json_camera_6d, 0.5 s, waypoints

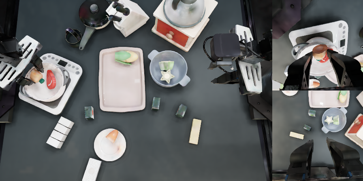R 192 -40 604, -48 25 84, -6 -96 26, 29. L -300 -43 732, 1 25 97, 53 -82 20, 32. Camera 787, -1 -26 -97
{"right": {"position": [0.192, -0.040, 0.604], "rotation": [-0.877, -0.072, -0.474, -0.059, -0.965, 0.256], "gripper": 0.029}, "left": {"position": [-0.300, -0.043, 0.732], "rotation": [-0.846, -0.514, 0.139, 0.533, -0.822, 0.203], "gripper": 0.032}}

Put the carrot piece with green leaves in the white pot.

{"right": {"position": [0.192, -0.040, 0.604], "rotation": [-0.878, -0.075, -0.472, -0.053, -0.966, 0.252], "gripper": 0.030}, "left": {"position": [-0.301, -0.040, 0.750], "rotation": [-0.859, -0.497, 0.120, 0.511, -0.830, 0.222], "gripper": 0.047}}
